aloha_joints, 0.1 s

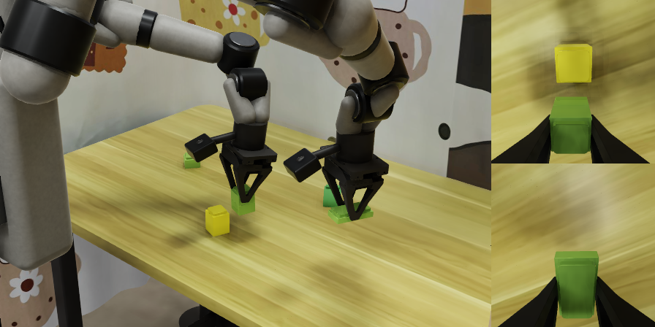R joints -59 67 -75 -90 -40 -40 -47, 366 -326 111, -1 1 -100, 47 88 0, 31. L joints -49 -4 -66 -59 -51 -60 -73, 370 -106 66, -12 6 -99, 42 91 1, 31. Camera -566 -865 685, 71 57 -42, 63 -78 0
[-0.860, -0.075, -1.155, -1.026, -0.886, -1.041, -1.274, 0.34, -1.034, 1.177, -1.301, -1.566, -0.696, -0.702, -0.818, 0.34]

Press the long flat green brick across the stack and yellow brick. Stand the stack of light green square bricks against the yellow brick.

[-0.846, -0.027, -1.183, -1.083, -0.870, -0.993, -1.270, 0.00, -1.034, 1.177, -1.301, -1.566, -0.696, -0.702, -0.818, 0.00]
